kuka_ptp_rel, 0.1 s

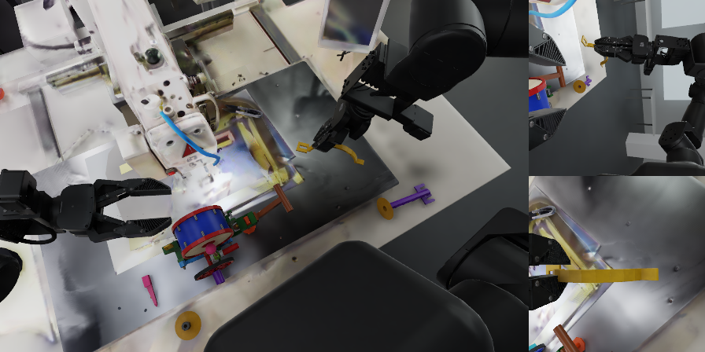R joints 28 -114 -36 -125 67 -62 6, 361 -248 184, 21 21 -96, -70 71 0, 12. L joints -87 66 -102 -102 70 -14 -70, 352 93 271, -34 -92 -20, -94 35 0, 51. Camera 137 14 757, 35 -19 -92, -47 -88 0

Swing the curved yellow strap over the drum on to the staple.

R: PTP_REL {A1 -0.25, A2 -3.48, A3 -2.25, A4 -1.16, A5 -2.53, A6 0.97, A7 -0.36}
R: GRIP(0.0)
L: PTP_REL {A1 0.21, A2 -0.82, A3 -0.20, A4 -1.44, A5 -0.54, A6 0.44, A7 2.28}
L: GRIP(51.9)
